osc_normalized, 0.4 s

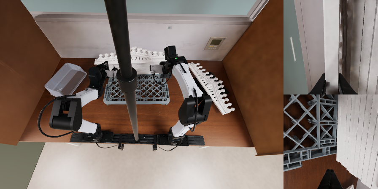R 398 -159 241, 49 16 -86, 86 8 50, 0. L 441 221 261, 100 -5 -8, -8 1 -100, 12. Camera -145 -47 863, 50 2 -86, 5 -100 0

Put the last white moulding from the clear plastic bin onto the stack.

[0.000, 0.000, 0.000, 0.000, 0.000, 0.000, 1.00, 0.001, -0.004, -0.055, 0.000, 0.009, 0.000, 1.00]
